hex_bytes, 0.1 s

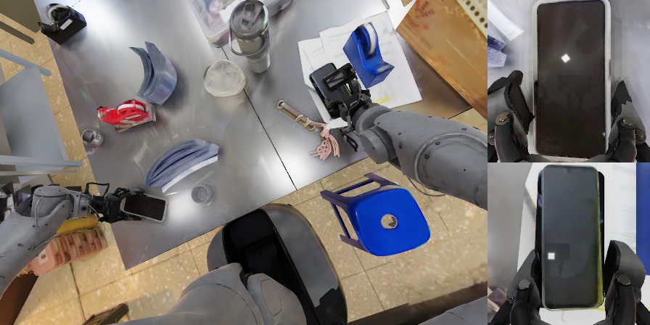R 143 658 246, -27 69 67, 88 -11 47, 70. L -521 670 -97, 70 71 -6, -18 9 -98, 87. Camera 682, -21 97 7, 98 21 0

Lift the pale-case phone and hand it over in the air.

81380280080080080050C8398037D17FE7F77FE7C3
